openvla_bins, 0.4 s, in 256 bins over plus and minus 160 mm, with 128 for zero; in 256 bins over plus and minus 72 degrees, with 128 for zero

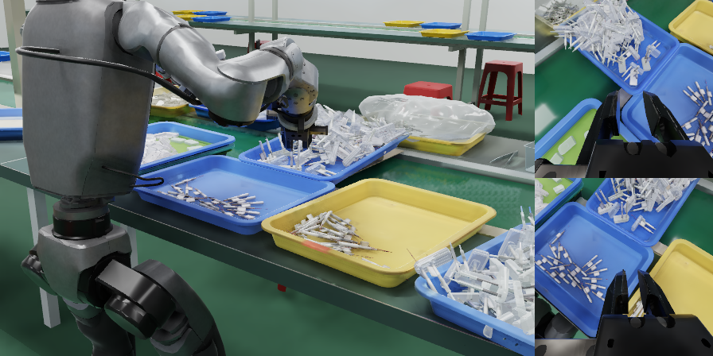R 51 -54 1037, 4 49 87, 100 3 -7, 16. L -86 -141 1270, 75 62 22, 2 31 -95, 31. Camera 395, 0 -95 -32

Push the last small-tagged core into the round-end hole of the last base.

128 128 128 128 128 128 56 128 128 128 128 128 128 99
